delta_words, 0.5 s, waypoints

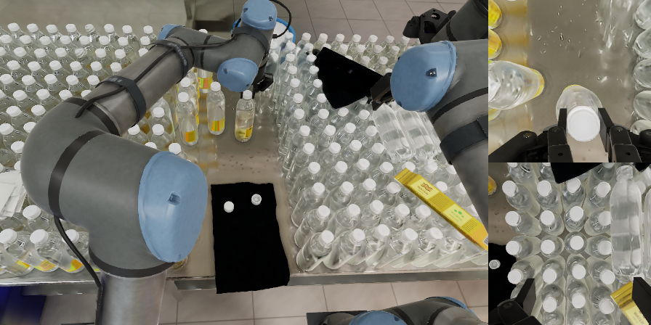R 358 459 457, -1 97 23, 100 0 6, 88. L 53 653 676, -1 97 23, 100 0 7, 31. Camera 864, 6 84 54, 100 -7 0

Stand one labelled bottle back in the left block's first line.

R right 0 tipaway 0 close 1 L left 5 up 14 near 8 tipaway 0 close 31
